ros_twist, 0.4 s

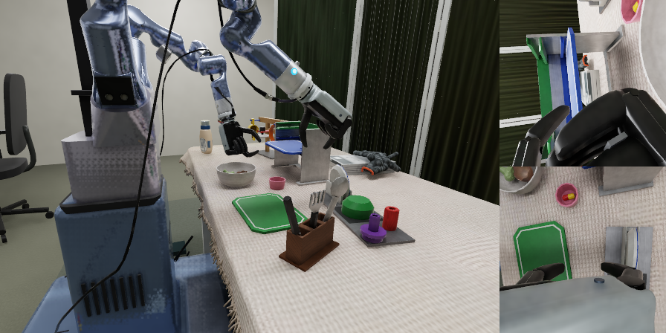R 434 -217 155, -12 29 -95, 98 -10 -15, 44, tips -11 65 133, -10 130 139, -16 85 83, -34 84 78, -53 89 76. L 373 46 105, 90 -40 -19, -16 11 -98, 26, tips 20 70 127, 24 119 133, 23 85 77, 39 86 69, 57 92 62. Camera 102 -782 286, 27 92 -28, 96 -28 0

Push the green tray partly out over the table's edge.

right_twist: {linear: {x: -0.091, y: -0.005, z: -0.087}, angular: {x: 0.38, y: 0.11, z: 0.01}}
right_gripper: {position: 0.048}
right_thumb: {thumb_x: 0.000, thumb_y: 0.000, thumb_z: 0.000}
right_index: {index_x: 0.000, index_y: 0.000, index_z: 0.000}
right_middle: {middle_x: 0.000, middle_y: 0.000, middle_z: 0.000}
right_ring: {ring_x: 0.000, ring_y: 0.000, ring_z: 0.000}
right_little: {little_x: 0.000, little_y: 0.000, little_z: 0.000}
left_twist: {linear: {x: -0.036, y: 0.142, z: 0.006}, angular: {x: 0.00, y: -0.01, z: 0.01}}
left_gripper: {position: 0.046}
left_thumb: {thumb_x: 0.001, thumb_y: -0.014, thumb_z: 0.003}
left_index: {index_x: 0.000, index_y: 0.015, index_z: 0.005}
left_middle: {middle_x: 0.000, middle_y: 0.000, middle_z: 0.000}
left_ring: {ring_x: 0.000, ring_y: 0.000, ring_z: 0.000}
left_little: {little_x: 0.000, little_y: 0.000, little_z: 0.000}
